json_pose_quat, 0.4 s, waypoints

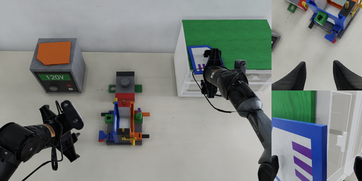R 471 -246 224, 72 1 -70, -70 -1 -72, 99. L 227 192 256, 44 -19 -87, -78 -57 -27, 36. Camera 4 4 865, 51 0 -86, 1 -100 0
{"right": {"position": [0.471, -0.246, 0.224], "rotation": [0.278, -0.655, 0.648, -0.272], "gripper": 0.099}, "left": {"position": [0.227, 0.192, 0.256], "rotation": [0.023, -0.850, 0.463, -0.249], "gripper": 0.036}}

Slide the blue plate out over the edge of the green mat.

{"right": {"position": [0.471, -0.245, 0.207], "rotation": [0.275, -0.657, 0.648, -0.269]}}
